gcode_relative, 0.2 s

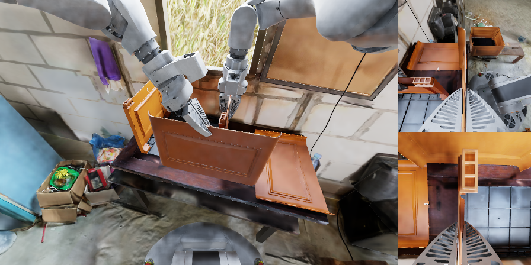R 585 -95 220, -4 3 -100, 24 97 2, 9. L 403 -2 311, -17 -55 -82, -97 24 4, 7. Base. Camera 57 24 641, 72 0 -70, 0 -100 0

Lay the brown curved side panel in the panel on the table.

T1 G91 G1 X0.0 Y0.0 Z0.0 A0.0 B0.0 C0.0 S0.0
T2 G91 G1 X-3.1 Y-11.7 Z0.3 A0.0 B0.0 C0.0 S0.0
